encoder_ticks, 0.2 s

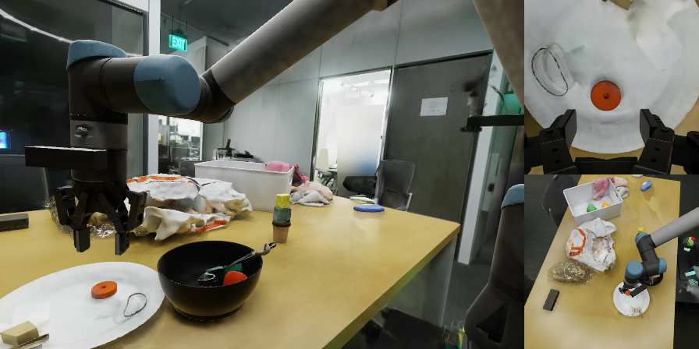R joints -161 -62 96 -123 -90 -108, 548 329 88, 0 0 -100, 80 60 0, 54. Camera 103 481 271, 62 -77 -13, -77 -63 7
214,1338,3135,647,1026,819,54

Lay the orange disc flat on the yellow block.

215,1353,3152,617,1026,820,54
